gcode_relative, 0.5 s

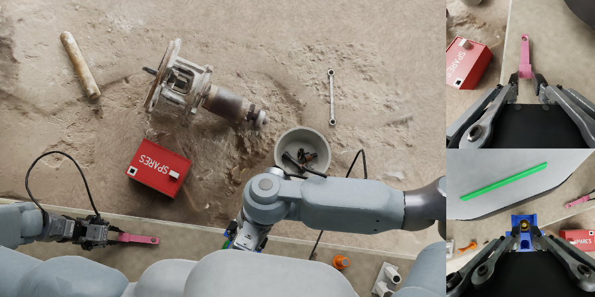R 124 9 292, -33 11 -94, 34 94 0, 18. L 118 329 123, 2 -65 -76, -100 -3 0, 24. Camera 100 44 1551, 21 3 -98, 14 -99 0

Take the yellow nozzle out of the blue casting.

T1 G91 G1 X0.0 Y0.0 Z0.0 A0.0 B0.0 C0.0 S17.0
T2 G91 G1 X-0.2 Y0.3 Z-7.5 A0.0 B0.0 C0.0 S0.0
